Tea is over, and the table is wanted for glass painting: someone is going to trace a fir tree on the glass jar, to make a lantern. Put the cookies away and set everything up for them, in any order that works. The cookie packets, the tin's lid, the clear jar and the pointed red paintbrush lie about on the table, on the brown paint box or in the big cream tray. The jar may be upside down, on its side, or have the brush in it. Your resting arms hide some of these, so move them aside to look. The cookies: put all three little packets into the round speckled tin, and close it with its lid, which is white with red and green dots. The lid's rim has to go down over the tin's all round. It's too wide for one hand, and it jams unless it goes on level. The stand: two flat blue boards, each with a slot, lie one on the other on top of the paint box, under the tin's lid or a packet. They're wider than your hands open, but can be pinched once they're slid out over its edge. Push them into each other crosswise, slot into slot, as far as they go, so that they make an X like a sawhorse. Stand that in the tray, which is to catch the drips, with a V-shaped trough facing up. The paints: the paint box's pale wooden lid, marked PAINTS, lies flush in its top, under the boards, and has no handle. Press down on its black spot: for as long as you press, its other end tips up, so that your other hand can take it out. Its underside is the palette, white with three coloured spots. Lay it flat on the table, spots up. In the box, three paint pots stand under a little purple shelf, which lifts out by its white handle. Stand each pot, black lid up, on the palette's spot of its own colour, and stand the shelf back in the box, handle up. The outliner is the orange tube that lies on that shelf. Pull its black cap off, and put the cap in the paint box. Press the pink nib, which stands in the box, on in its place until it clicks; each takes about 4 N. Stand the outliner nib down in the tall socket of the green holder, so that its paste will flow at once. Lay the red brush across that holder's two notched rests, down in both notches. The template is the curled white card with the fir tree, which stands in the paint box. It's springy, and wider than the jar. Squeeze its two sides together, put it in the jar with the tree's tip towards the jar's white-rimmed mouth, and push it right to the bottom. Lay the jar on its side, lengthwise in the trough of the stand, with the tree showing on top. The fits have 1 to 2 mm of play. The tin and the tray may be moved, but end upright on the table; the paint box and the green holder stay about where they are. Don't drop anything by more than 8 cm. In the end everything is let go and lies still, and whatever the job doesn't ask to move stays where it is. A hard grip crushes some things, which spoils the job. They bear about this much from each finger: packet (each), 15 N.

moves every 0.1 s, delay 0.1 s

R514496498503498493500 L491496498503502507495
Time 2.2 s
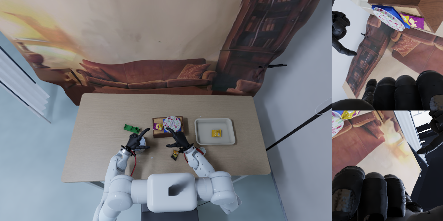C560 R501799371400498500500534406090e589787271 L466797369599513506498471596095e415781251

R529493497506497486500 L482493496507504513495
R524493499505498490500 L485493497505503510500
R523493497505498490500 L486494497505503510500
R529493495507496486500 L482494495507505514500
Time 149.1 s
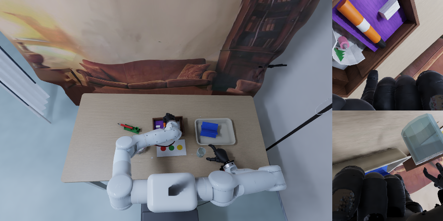C560 R580834353412542522475499403081e629736293 L503821410500600500493500600075e439755339

hold
hold
hold
hold
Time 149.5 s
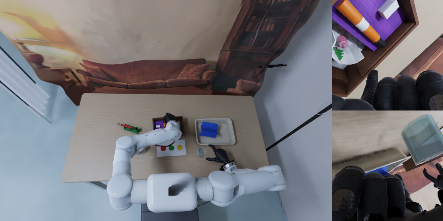C560 R580834353412543522475500403081e629737294 L503820410500600500493500600075e439755339

hold
R494510502
R488519504
R483518504
R482513504
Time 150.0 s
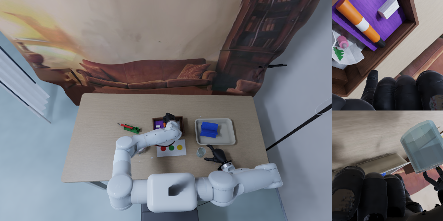C560 R576840354412542522476500403081e627741298 L503820410500600500493500600075e439756338

R480510506
R480510507
R489506504501500500464
R497502501501500500464e499504497
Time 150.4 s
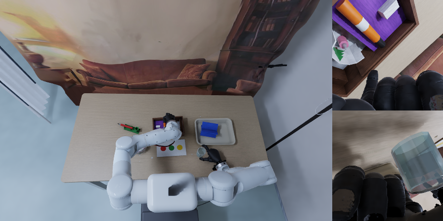C560 R568843356412542522476500403058e625746301 L503820410500600500493500600075e439756338

R501502499500501500488e501502495
R502504497498501499492
R502504497498500499492
R502504497499500499492
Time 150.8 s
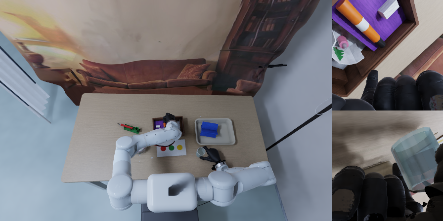C560 R568842356412541523475501403055e625746300 L503820410500600500493500600075e439756338

R502494497
R502484498
R500475501
R499472503
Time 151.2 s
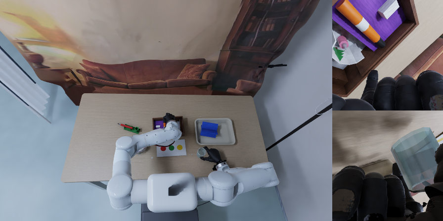C560 R569838355412542522475500403055e627742298 L503820410500600500493500600075e439756338

R499483502
R499493503
R499498502
R500498502
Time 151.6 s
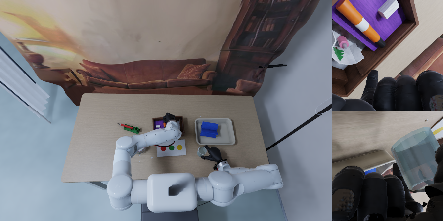C560 R569834355412542523475500403055e628739295 L503820410500600500493500600075e439756338

R500498502
R500498502
R500498502
hold
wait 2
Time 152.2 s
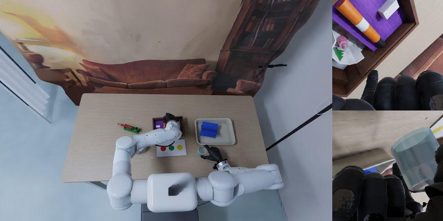C560 R569833356412542523475500403055e628739295 L503820410500600500493500600075e439756338

hold
L501514500
L501528500
L501529498
L500521498
L501516499
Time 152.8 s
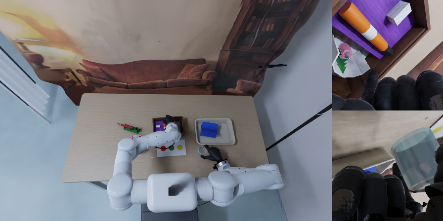C560 R569833356412542523475500403055e628739295 L502830411500600501493499600075e442760336

L502517499
L502511499500500500491e506509494
L501504499500500500491e503506496
L502500499
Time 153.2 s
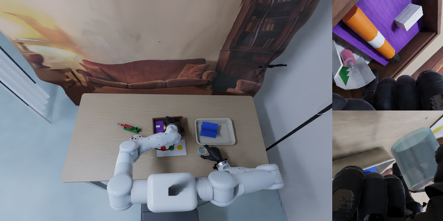C560 R569833356412542523475500403055e628739295 L502834410500600501493499600068e443763335

L502499499
hold
hold
L502499500500500500492
L502499500500500500492
